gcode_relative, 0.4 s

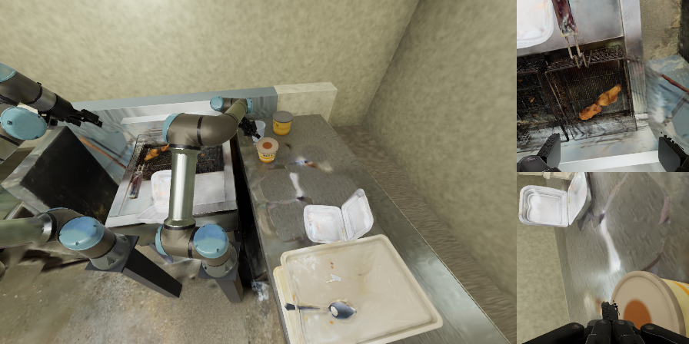R 661 -375 184, -40 -78 -48, 16 46 -87, 0. L 372 311 434, 50 1 -87, -2 100 0, 87. Camera -270 -431 898, 67 4 -74, 6 -100 0

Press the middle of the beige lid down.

T1 G91 G1 X-1.7 Y-14.9 Z-16.8 A5.9 B-2.7 C-2.6 S0.0
